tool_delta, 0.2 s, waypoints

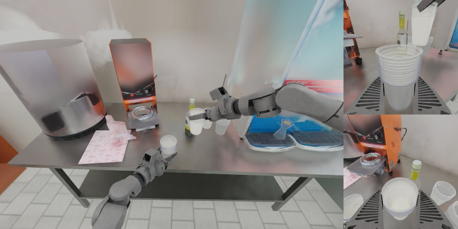R 135 429 590, -46 61 64, 82 0 58, 93. L -20 605 496, 48 31 82, 87 0 -50, 81. Base. Camera 679, 0 59 81, 100 1 0

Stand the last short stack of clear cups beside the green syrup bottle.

R495510504499500501489 L500500500500500500493 B500500500
